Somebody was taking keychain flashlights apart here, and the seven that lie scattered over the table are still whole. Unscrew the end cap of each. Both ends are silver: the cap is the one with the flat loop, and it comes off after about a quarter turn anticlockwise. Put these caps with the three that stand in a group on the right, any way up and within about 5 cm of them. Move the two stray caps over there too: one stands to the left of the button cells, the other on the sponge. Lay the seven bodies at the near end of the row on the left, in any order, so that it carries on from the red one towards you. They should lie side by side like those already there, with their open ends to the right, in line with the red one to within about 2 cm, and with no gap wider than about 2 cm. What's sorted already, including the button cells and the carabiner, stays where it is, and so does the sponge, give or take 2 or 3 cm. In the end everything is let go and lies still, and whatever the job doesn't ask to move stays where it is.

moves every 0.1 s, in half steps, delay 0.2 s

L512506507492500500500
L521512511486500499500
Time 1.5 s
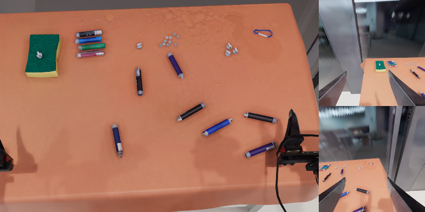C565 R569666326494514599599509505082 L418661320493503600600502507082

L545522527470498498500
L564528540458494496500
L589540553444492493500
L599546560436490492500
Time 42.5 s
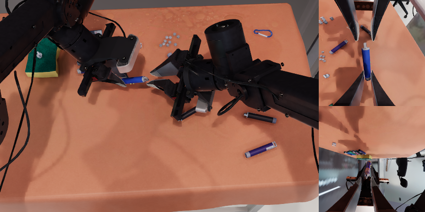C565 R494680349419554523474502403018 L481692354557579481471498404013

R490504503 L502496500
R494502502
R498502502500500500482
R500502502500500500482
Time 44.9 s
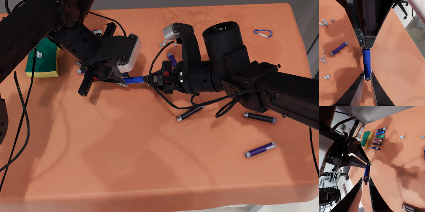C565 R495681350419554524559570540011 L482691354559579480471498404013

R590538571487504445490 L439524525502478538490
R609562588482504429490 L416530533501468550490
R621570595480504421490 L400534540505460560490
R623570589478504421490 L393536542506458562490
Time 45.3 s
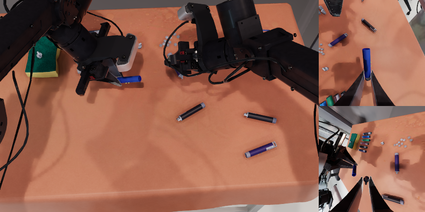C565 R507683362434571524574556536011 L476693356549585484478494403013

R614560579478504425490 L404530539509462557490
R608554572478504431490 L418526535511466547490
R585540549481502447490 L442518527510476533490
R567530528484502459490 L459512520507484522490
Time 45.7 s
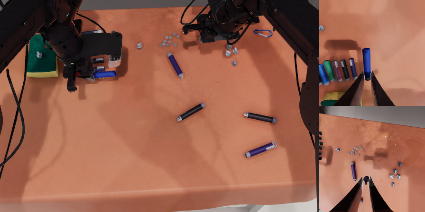C565 R527694383475595518594519529011 L460698361521598494502494400013

R538514506489500477490 L475506513505492512490
R520506495493498490490 L481504511504496508490
R509500490494498496490 L485504509504498508490
R506498494 L485504509504498508490
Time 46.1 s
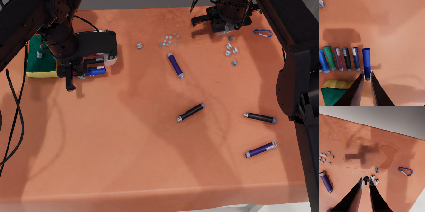C565 R537699390496599512596500527011 L456699363512599498510497401013

R506500492 L485504509504498508490
R506502492 L485504509504498506490
R506502492 L485504509502498506490
R506500492 L488504507502498506490
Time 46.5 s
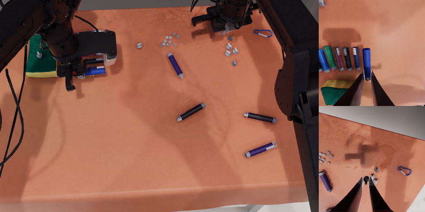C565 R537698390497599511596500527011 L455699363512599498510497401013

R506500492 L488504507502498506490
R506502492 L486506505502498506490
R506502492 L486506505502498506490
R504500492 L486506505502498506490
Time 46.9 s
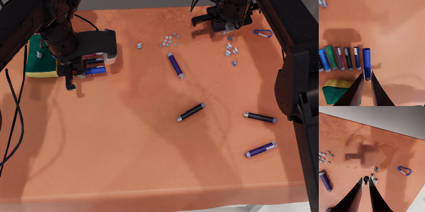C565 R537698390497599511596500527011 L455699363512599499511497401013

R504500492 L488506507502498506490
R506500492 L488506507502498506490
R506500492 L490506505502498506490
R504500492 L490504505502498506490
R504500492 L490504505
R506500492 L490506505
R504500492 L492506506
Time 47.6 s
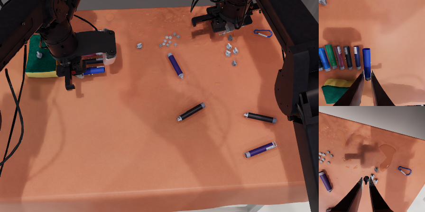C565 R537698390497599511596500527011 L455699363511599499511497401013

R504500492 L492504506
R504500492 L492506506
R506500492 L492506506
R506502492 L490504505
R504500492 L490504505
R504506492 L490512505
R506512494 L490518505
R506526494 L488534507
R506534496 L487546509
R506536496 L485550509
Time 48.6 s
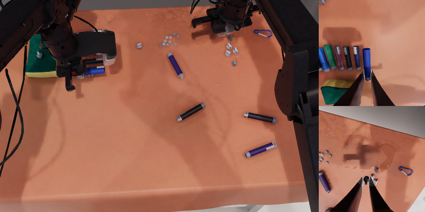C565 R537700389497599511596500527011 L455700363511599499511498401013

R506528500 L485546509
R506522498 L487532509
R506516496 L489524509
R506508494498500498514 L490516505502502504514
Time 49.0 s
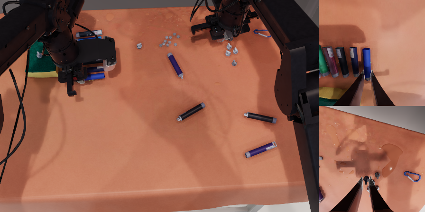C565 R537706389497599511596500528011 L454707364511599499512497401013

R506504494498500498506 L490514503502502504505
R506502494 L490510503
R504498496 L492508506
R504490494 L492498502
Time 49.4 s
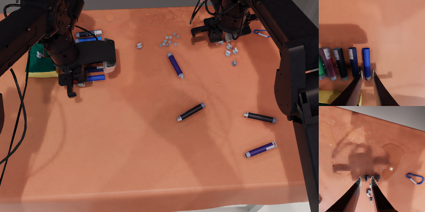C565 R538708389498599511596499527018 L454709364511599499511498401019

R504482494 L492486502
R506464492 L496466498
R509446490 L502450498
R549436477502510500500 L525458487502498504500
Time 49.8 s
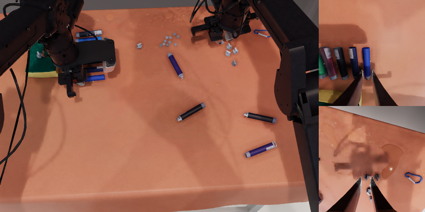C565 R538706390497599511596499527017 L454708364511599499511497401018

R592430465508518500500 L546474475502496502500
R626430467516526501500 L581484457502494502500
R636438470522530503500 L603484450504490500500
R606456472518522503500 L625484445506488498500
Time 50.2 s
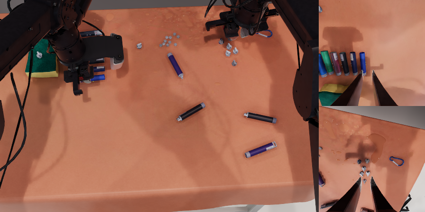C565 R548696385498599513598499521017 L461700360511599499512498401018

R577464480514516503500 L634486442506486496500
R535480490508508502500 L638490440508486496509
R510490493 L638494438508484496509
R500496496 L638496440508484496506
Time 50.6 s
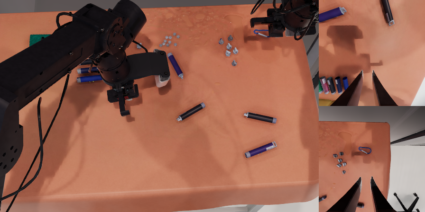C565 R567688381500597523600498506017 L485697348514599501516499401019

R498496496 L639498444508484496500
R498496494 L637506446506484498500
R498496494 L633510444506484498500
R498496494 L615514448506484498500
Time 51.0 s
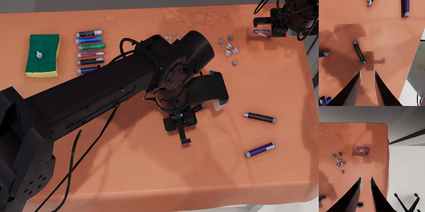C565 R568688381500597524600499505017 L513696334518598505521501402026

R498494496 L603516454506486498500
R498494496 L582518469506488500500
R500496496 L567518476506488502500
R500496496 L545516487504490502500
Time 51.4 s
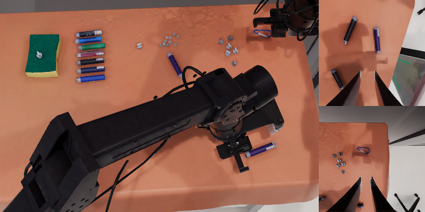C565 R568688380500597524600499505017 L536697322522597508527502404026

R500496496 L531514492504492502500
R498496496 L514510503504494502500
R498496496 L504508506506496502500
R500496496 L497506510506498504500
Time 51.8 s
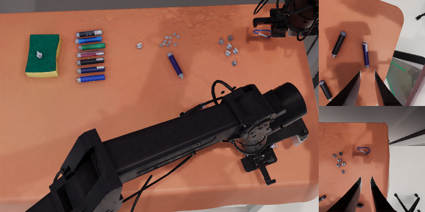C565 R568688380500597524600499505017 L546699318522597508530501405026

R500498496 L499506510506498502500
R500498496 L499504510506498502500
R500498496 L499506510506498502500
R500498496 L499506510506498502500
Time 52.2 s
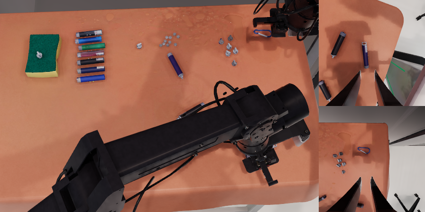C565 R568688380500597524600499505017 L546699318521597508531501405026

R500496496 L499506510506498502500
R500498496 L499506510506498502500
R500498496 L499506510506498502500
R500498496 L499506510506498502500
R500498496 L500504506
R500498496 L502502504
R500498496
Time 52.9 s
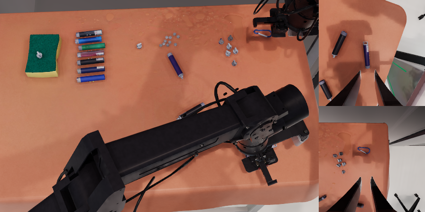C565 R568688380500597524600499505017 L545699318520597510531503405026

hold
hold
hold
hold
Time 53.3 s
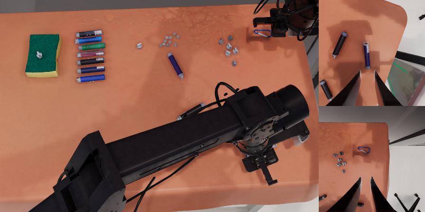C565 R568687380500597524600499505017 L546700319520597511532504405026

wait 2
L502508502
L502514502
L504530504500496500500
L506544506498494500500
L506548506498494500500
L504542506
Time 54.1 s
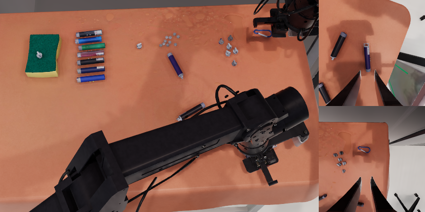C565 R568687380500597524600499505017 L547703319521597511533504406026

L502526506
L502516506498496498500
L500514504498496500474
L498514504500498500474
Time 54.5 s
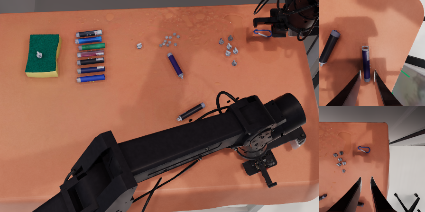C565 R568687380500597524600499505017 L547709320520597511535504406026

L494514504500500502486
L492512504500500504489
L492502504500498504489
L490492503500498504489
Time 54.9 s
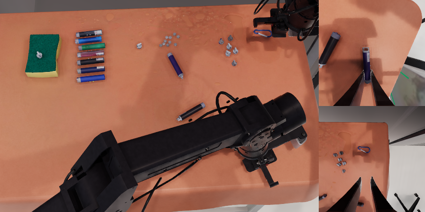C565 R568687380500597524600499505017 L548709320522597511535503406012

L480472505500502502490
L471454508498506498490
R479498489500500508500 L440450527497516488490
R459494480501500516500 L415456545495526480490
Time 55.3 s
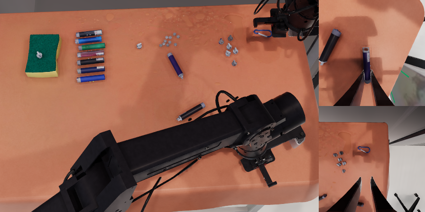C565 R568687380500597524600499505017 L546707320520597511535503406012

R414486461504500536500 L388464570496536470490
R377480449507500550500 L377466577496544464490
R351474439506500562500 L374464575498548458490
R345472439504500566500 L374464571501550456490
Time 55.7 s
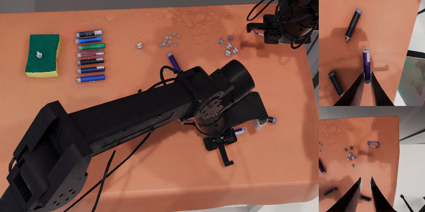C565 R558686373486596524599513506017 L527701329531595502521495402012

R345472437502500568500 L374466563503550456490
R345470435500500568500 L374466559505548456490
R353470442500500564500 L385470546504542460490
R363468448501500560500 L402470538502538462490
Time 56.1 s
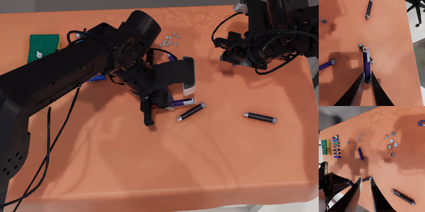C565 R531682360450583525587550506017 L502697345553584491495492400012

R384478463499500550500 L431480522500530470490
R397484476500500540500 L447484509499524476490
R420496493501500526500 L476486499499516482490
R438508502499500516500 L490488493497510488490
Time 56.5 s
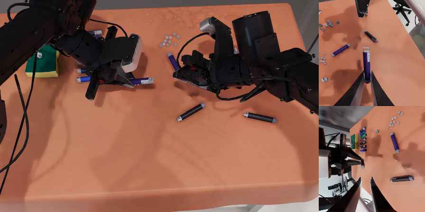C565 R507679349426563524566575506017 L484693354565574482476498403012

R462512506500500508500 L502490492496506492490
R478510507 L504492492496502492490
R490504507 L504494492496500494490
R494502508 L504494492494500494490
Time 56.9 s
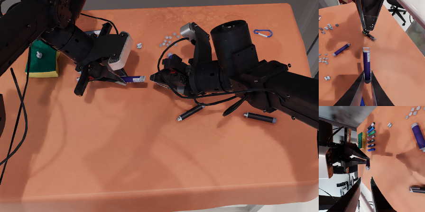C565 R497680348420556523559581506017 L481692355567571479471500404012

R496500506 L502492494496500494490
R496500506 L502492492496500494490
R496500506 L504492492496500494490
R496500506 L504492492496500494490
R496500506 L504490494496500494490
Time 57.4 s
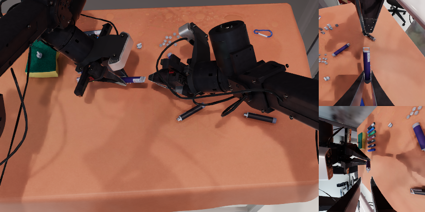C565 R497681348420556523558581506017 L481693355567571479471499404012

R496500506 L502490494496500494490
R496500504 L502490494496500494490
L504490494496500494490
L504490494496500494490
L504490494496500494490
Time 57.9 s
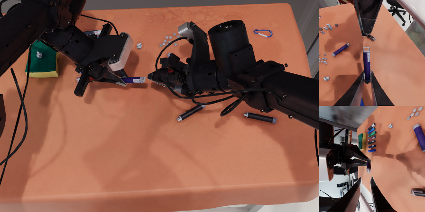C565 R496681349420555524558581506017 L481693355567571479471499404012

L504490494496500494490
L502490494496500494490
L502492494
L502494496
L500496496
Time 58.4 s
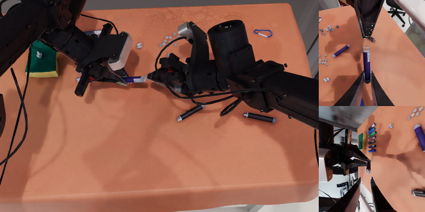C565 R496681349420555524558581506017 L482692355568570478471499404012

L500496496
L500496496
L500496496
L500496496
L500496498
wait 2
